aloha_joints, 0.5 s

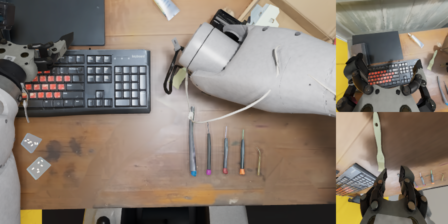R joints 16 -80 -49 -87 119 43 -12, 380 -76 54, 1 1 -100, -53 -85 -1, 34. L joints 90 -85 -94 -126 77 -8 -64, 450 240 207, 78 -14 -61, -16 -99 3, 121. Camera 290 -6 858, 1 1 -100, 1 -100 -1
[1.575, -1.488, -1.634, -2.195, 1.345, -0.135, -1.120, 1.00, 0.282, -1.398, -0.859, -1.520, 2.082, 0.750, -0.209, 0.28]

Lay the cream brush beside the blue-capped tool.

[1.575, -1.488, -1.634, -2.195, 1.345, -0.135, -1.120, 1.00, 0.211, -1.549, -0.904, -1.251, 2.152, 0.772, -0.112, 0.29]
